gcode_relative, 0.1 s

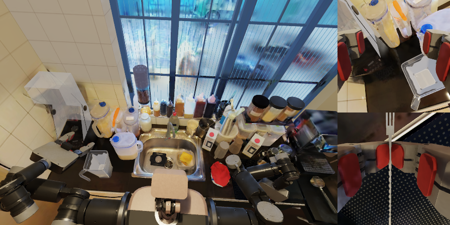R 204 -593 12, 0 0 -100, 57 82 0, 10. L 342 499 410, 79 -1 -62, -30 -88 -37, 105. Camera -116 4 1222, 65 2 -76, 6 -100 2

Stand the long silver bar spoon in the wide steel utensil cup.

T1 G91 G1 X0.2 Y-0.3 Z-0.7 A0.0 B0.0 C0.0 S4.8
T2 G91 G1 X0.0 Y0.0 Z0.0 A0.0 B0.0 C0.0 S106.0
